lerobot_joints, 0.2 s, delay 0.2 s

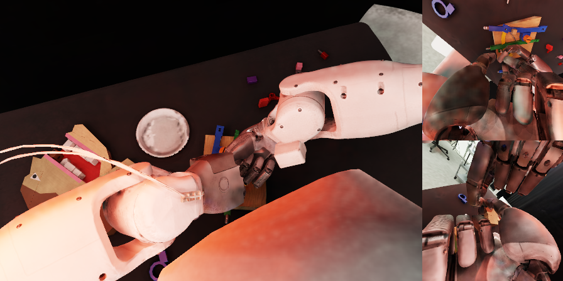R joints 97 -40 -29 99 22 9 -35, 329 4 184, -46 89 -3, 6 7 100, 7, tips -46 -86 191, -46 -102 194, -28 -77 96, -8 -81 89, 9 -88 81. L joints 110 -45 -27 124 -130 11 12, 310 3 188, 27 -2 -96, 20 -98 8, 22, tips -53 77 194, -50 108 194, -29 79 95, -10 81 92, 9 87 82. Camera 186 62 801, 34 -14 -93, -37 -93 0
{"right_j1.pos": 96.7, "right_j2.pos": -40.2, "right_j3.pos": -28.8, "right_j4.pos": 98.6, "right_j5.pos": 22.1, "right_j6.pos": 9.5, "right_j7.pos": -34.9, "right_grip.pos": 7, "right_thumb_x.pos": -45.6, "right_thumb_y.pos": -85.8, "right_thumb_z.pos": 191.3, "right_index_x.pos": -45.6, "right_index_y.pos": -101.6, "right_index_z.pos": 193.7, "right_middle_x.pos": -28.1, "right_middle_y.pos": -76.7, "right_middle_z.pos": 96.2, "right_ring_x.pos": -8.0, "right_ring_y.pos": -81.2, "right_ring_z.pos": 89.4, "right_little_x.pos": 9.5, "right_little_y.pos": -88.5, "right_little_z.pos": 80.7, "left_j1.pos": 109.8, "left_j2.pos": -44.7, "left_j3.pos": -27.1, "left_j4.pos": 124.4, "left_j5.pos": -130.2, "left_j6.pos": 11.4, "left_j7.pos": 12.4, "left_grip.pos": 23, "left_thumb_x.pos": -52.6, "left_thumb_y.pos": 76.5, "left_thumb_z.pos": 193.9, "left_index_x.pos": -49.7, "left_index_y.pos": 107.6, "left_index_z.pos": 193.6, "left_middle_x.pos": -28.7, "left_middle_y.pos": 78.7, "left_middle_z.pos": 95.3, "left_ring_x.pos": -9.7, "left_ring_y.pos": 80.8, "left_ring_z.pos": 91.6, "left_little_x.pos": 8.8, "left_little_y.pos": 87.5, "left_little_z.pos": 81.6}

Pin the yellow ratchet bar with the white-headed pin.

{"right_j1.pos": 96.7, "right_j2.pos": -40.2, "right_j3.pos": -28.8, "right_j4.pos": 98.6, "right_j5.pos": 22.1, "right_j6.pos": 9.5, "right_j7.pos": -34.9, "right_grip.pos": 0, "right_thumb_x.pos": -45.8, "right_thumb_y.pos": -85.4, "right_thumb_z.pos": 191.6, "right_index_x.pos": -45.6, "right_index_y.pos": -101.6, "right_index_z.pos": 193.7, "right_middle_x.pos": -28.0, "right_middle_y.pos": -76.6, "right_middle_z.pos": 96.3, "right_ring_x.pos": -8.0, "right_ring_y.pos": -81.2, "right_ring_z.pos": 89.5, "right_little_x.pos": 9.5, "right_little_y.pos": -88.5, "right_little_z.pos": 80.7, "left_j1.pos": 111.5, "left_j2.pos": -43.5, "left_j3.pos": -29.7, "left_j4.pos": 123.3, "left_j5.pos": -129.5, "left_j6.pos": 9.4, "left_j7.pos": 11.7, "left_grip.pos": 22, "left_thumb_x.pos": -52.5, "left_thumb_y.pos": 76.8, "left_thumb_z.pos": 193.8, "left_index_x.pos": -49.5, "left_index_y.pos": 107.2, "left_index_z.pos": 193.5, "left_middle_x.pos": -28.7, "left_middle_y.pos": 78.7, "left_middle_z.pos": 95.3, "left_ring_x.pos": -9.7, "left_ring_y.pos": 80.8, "left_ring_z.pos": 91.6, "left_little_x.pos": 8.8, "left_little_y.pos": 87.5, "left_little_z.pos": 81.6}
